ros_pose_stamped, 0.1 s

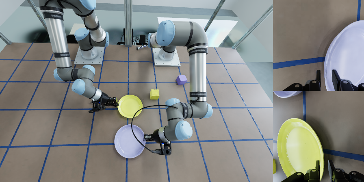R 532 -83 38, -1 59 -81, 0 -81 -59, 19. L 768 121 44, 0 -45 -89, 1 -89 45, 23. Camera 865 12 815, -50 6 -86, 2 100 6
right_pose: {position: {x: 0.5321, y: -0.0835, z: 0.0383}, orientation: {x: -0.951, y: -0.001, z: 0.003, w: 0.309}}
right_gripper: {position: 0.0193}
left_pose: {position: {x: 0.7681, y: 0.1208, z: 0.0435}, orientation: {x: 0.973, y: 0.005, z: 0.000, w: 0.232}}
left_gripper: {position: 0.0232}

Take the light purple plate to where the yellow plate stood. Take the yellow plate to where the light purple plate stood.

right_pose: {position: {x: 0.5722, y: -0.0964, z: 0.0855}, orientation: {x: -0.954, y: -0.001, z: 0.002, w: 0.298}}
right_gripper: {position: 0.0187}
left_pose: {position: {x: 0.7294, y: 0.1322, z: 0.0889}, orientation: {x: 0.970, y: 0.005, z: 0.000, w: 0.243}}
left_gripper: {position: 0.0236}
